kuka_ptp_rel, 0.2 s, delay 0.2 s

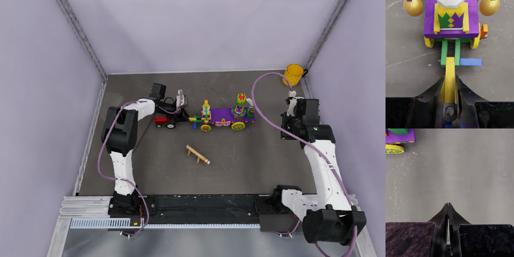R joints -4 58 57 -51 -1 0, 248 -320 179, 60 -3 -80, -5 -100 0, 0. L joints -14 119 78 -20 60 58, 407 74 52, 3 -90 -44, -100 -3 0, 14. Camera -162 12 954, 49 4 -87, 0 -100 -4

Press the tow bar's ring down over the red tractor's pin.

L: GRIP(11.9)
